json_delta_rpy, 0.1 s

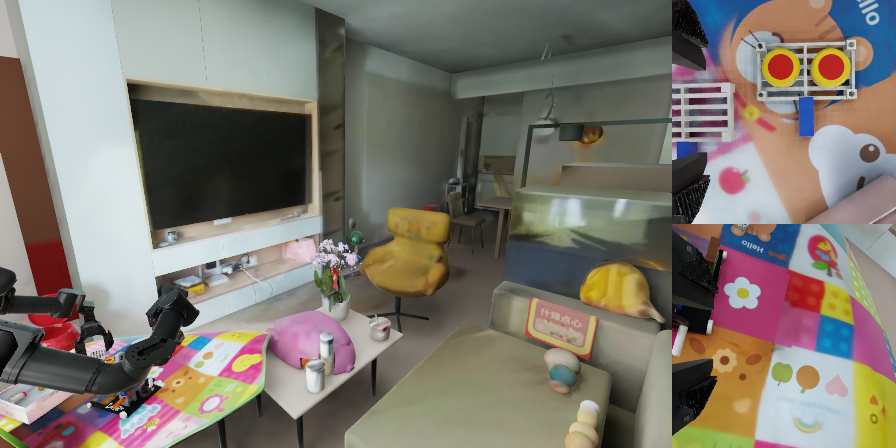R 515 -129 239, 35 38 -86, 27 -92 -29, 46. L 484 381 32, -3 -6 -100, -91 42 0, 72. Camera -243 -1218 1021, 89 39 -24, 41 -91 0

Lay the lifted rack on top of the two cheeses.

{"left": {"position": {"x": -0.3, "y": -0.3, "z": -6.1}}}
